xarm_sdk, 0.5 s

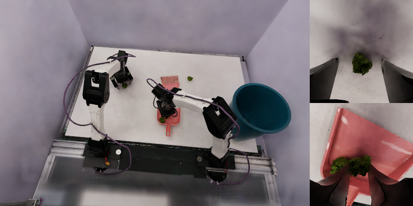R 236 -28 30, 19 8 -98, 43 -90 1, 27. L 435 266 16, 21 15 -97, 58 -82 0, 74. Camera -161 19 947, 46 3 -89, 8 -100 1
right.set_servo_cartesian([235.8, -28.1, 30.0, 179.3, -12.0, 25.8])
right.set_gripper_position(273)
left.set_servo_cartesian([435.1, 265.5, 16.1, 180.0, -14.6, 35.2])
left.set_gripper_position(750)

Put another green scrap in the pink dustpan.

right.set_servo_cartesian([234.5, -27.0, 30.0, 179.9, -11.8, 25.8])
right.set_gripper_position(255)
left.set_servo_cartesian([431.2, 261.4, 17.2, 180.0, -14.7, 35.1])
left.set_gripper_position(754)
